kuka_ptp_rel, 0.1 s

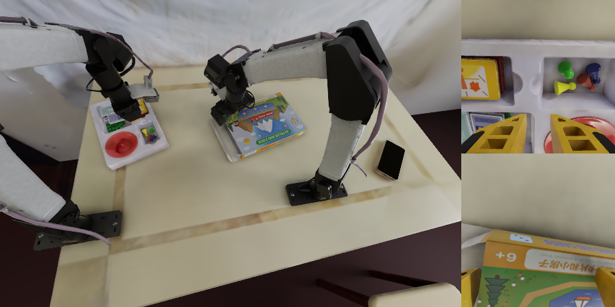R joints 40 114 77 -43 14 9, 333 -121 44, 29 -7 -95, 47 -86 20, 94. L joints -22 110 81 -60 3 47, 332 213 75, 1 -5 -100, -93 -36 0, 19. Camera -86 0 567, 42 -15 -89, -17 -98 8

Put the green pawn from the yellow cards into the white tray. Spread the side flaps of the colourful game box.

R: PTP_REL {A1 0.00, A2 0.03, A3 0.09, A4 -0.05, A5 0.00, A6 0.00}
L: PTP_REL {A1 0.17, A2 0.27, A3 -0.33, A4 0.40, A5 0.05, A6 0.26}
L: GRIP(19.4)
